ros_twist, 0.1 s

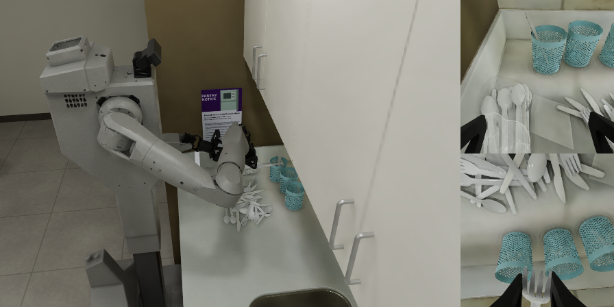R 547 40 214, 37 1 -93, 10 99 5, 23. L 449 233 171, 93 -2 -37, -2 -100 1, 89. Camera 201 -1470 1340, 13 82 -56, 99 -15 0

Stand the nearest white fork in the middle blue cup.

right_twist: {linear: {x: 0.105, y: 0.047, z: 0.009}, angular: {x: 0.25, y: -0.36, z: -1.09}}
right_gripper: {position: 0.017}
left_twist: {linear: {x: 0.000, y: 0.000, z: 0.000}, angular: {x: 0.00, y: 0.00, z: 0.00}}
left_gripper: {position: 0.089}
